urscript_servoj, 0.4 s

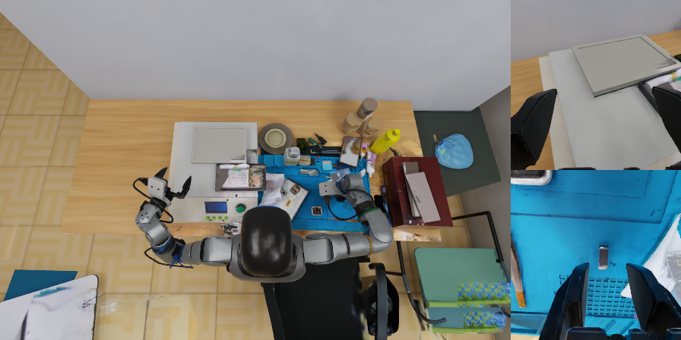R joints -20 -79 28 -9 -6 17 73, 208 -294 27, -1 -1 -100, 100 1 -1, 33. L joints -2 54 70 -37 -32 83 -63, 233 278 228, 89 -35 -28, -36 -93 3, 82. Camera -11 41 1025, 31 -1 -95, -1 -100 1
servoj([-0.3551, -1.3746, 0.4966, -0.1496, -0.0997, 0.2890, 1.2717]) # right
rq_move(153) # right
servoj([-0.0301, 0.9340, 1.2291, -0.6531, -0.5616, 1.4482, -1.1064]) # left
rq_move(0) # left

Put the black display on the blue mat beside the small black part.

servoj([-0.4878, -1.3282, 0.5546, -0.2811, -0.1608, 0.2883, 1.3774]) # right
rq_move(115) # right
